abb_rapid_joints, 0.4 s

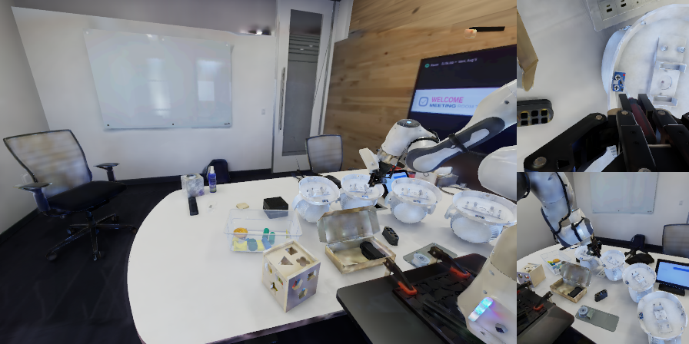R joints -85 44 63 -127 -89 151 149, 582 -185 264, 40 -13 -91, 87 -27 42, 14. Camera -150 634 655, 89 -29 -35, -29 -96 3
MoveAbsJ [-84.6,43.9,62.8,-127.0,-88.8,150.7,148.9], vmax, fine, tool0;
g_MoveTo 13.7;

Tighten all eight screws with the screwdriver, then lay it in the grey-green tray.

MoveAbsJ [-85.5,42.8,63.5,-128.3,-88.3,150.0,93.0], vmax, fine, tool0;
g_MoveTo 0.0;
